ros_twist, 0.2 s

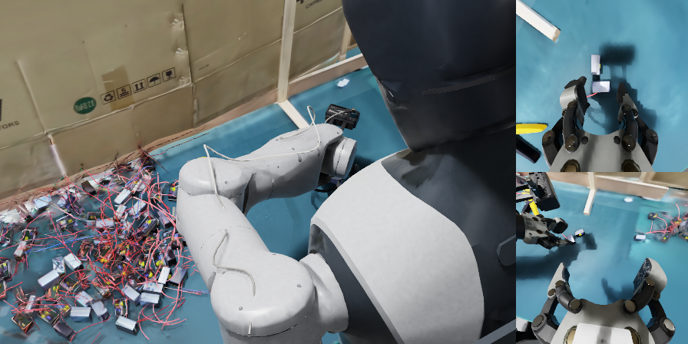R 355 -349 169, 78 21 -60, 25 -97 -1, 121. L 430 -188 48, 36 -44 -82, -77 -64 0, 50. Camera -280 410 1171, 55 -30 -78, -48 -88 0

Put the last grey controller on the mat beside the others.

right_twist: {linear: {x: 0.000, y: 0.000, z: 0.000}, angular: {x: 0.00, y: 0.00, z: 0.00}}
right_gripper: {position: 0.121}
left_twist: {linear: {x: 0.024, y: 0.067, z: 0.132}, angular: {x: 0.01, y: 0.02, z: 0.07}}
left_gripper: {position: 0.051}
